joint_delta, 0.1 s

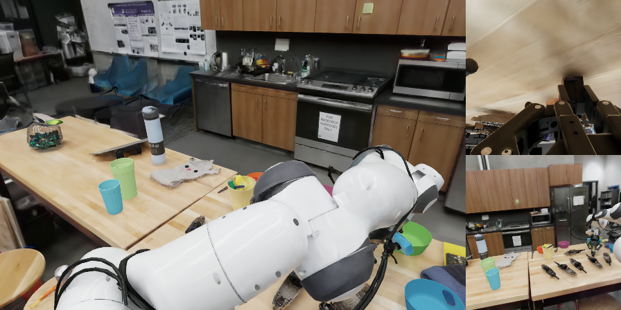R joints -46 67 39 -57 -15 76 -149, 554 -194 27, -50 49 -72, -70 -71 0, 21. Camera -125 -305 676, 76 48 -43, 52 -85 -4

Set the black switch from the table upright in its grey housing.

R480472529477492487527479
